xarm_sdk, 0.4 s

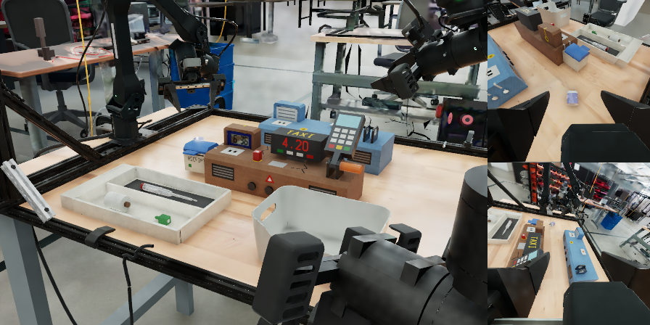R 59 -188 246, 33 86 -40, 93 -21 32, 80. L 97 297 107, -55 -53 -65, -70 72 0, 79. Camera -844 -372 426, 81 45 -38, 49 -87 -1
right.set_servo_cartesian([59.0, -188.3, 246.1, 141.7, -59.4, 111.7])
right.set_gripper_position(850)
left.set_servo_cartesian([97.1, 296.9, 107.4, -179.8, -49.8, -136.1])
left.set_gripper_position(841)

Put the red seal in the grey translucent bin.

right.set_servo_cartesian([41.0, -133.8, 253.2, 133.7, -29.0, 127.9])
left.set_servo_cartesian([97.2, 296.8, 107.5, -179.7, -49.7, -136.1])
left.set_gripper_position(847)
